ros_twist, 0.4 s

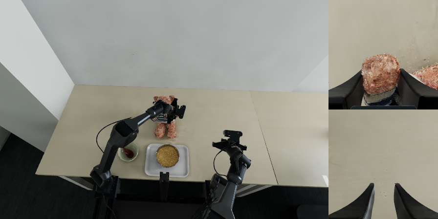R 209 -335 194, 69 -4 -72, -7 -100 -1, 25. L 431 -77 105, 38 -39 -84, -83 24 -49, 41. Camera -179 -21 1050, 56 2 -83, 5 -100 1

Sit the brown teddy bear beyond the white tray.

right_twist: {linear: {x: 0.000, y: 0.001, z: 0.000}, angular: {x: 0.00, y: 0.00, z: 0.00}}
right_gripper: {position: 0.026}
left_twist: {linear: {x: -0.010, y: 0.006, z: 0.003}, angular: {x: 0.02, y: 0.02, z: -0.01}}
left_gripper: {position: 0.072}
